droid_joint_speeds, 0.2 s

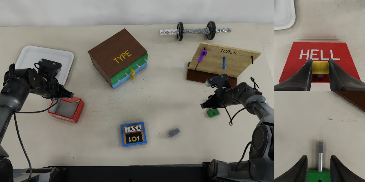R joints -14 92 -39 22 30 -51, 281 -337 54, 24 9 -97, 31 -95 -1, 30. L joints -1 83 -55 -6 54 19, 296 277 155, 22 -7 -97, -30 -95 0, 22. Camera -1 -4 865, 38 -2 -92, -3 -100 1

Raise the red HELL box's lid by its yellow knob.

[0.00, 0.00, 0.00, 0.00, 0.00, 0.00, 0.72, -0.05, 0.16, -0.20, 0.02, 0.07, -0.08, 0.89]
